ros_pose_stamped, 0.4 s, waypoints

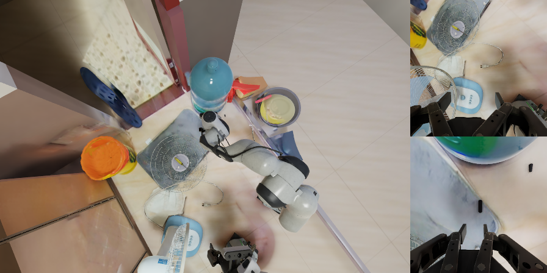R 639 -335 81, -4 0 -100, -76 -65 3, 38. L 241 143 387, 32 1 -95, -81 -51 -28, 87. Camera 528 -131 1191, 10 -14 -99, -81 -59 0
right_pose: {position: {x: 0.6389, y: -0.3354, z: 0.0810}, orientation: {x: 0.909, y: -0.416, z: -0.016, w: 0.008}}
right_gripper: {position: 0.0382}
left_pose: {position: {x: 0.2411, y: 0.1433, z: 0.3870}, orientation: {x: -0.858, y: 0.487, z: -0.140, w: 0.086}}
left_gripper: {position: 0.0874}

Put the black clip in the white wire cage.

right_pose: {position: {x: 0.6488, y: -0.3674, z: 0.0494}, orientation: {x: 0.912, y: -0.410, z: -0.002, w: 0.002}}
right_gripper: {position: 0.0384}
left_pose: {position: {x: 0.2411, y: 0.1431, z: 0.3871}, orientation: {x: -0.858, y: 0.487, z: -0.140, w: 0.086}}
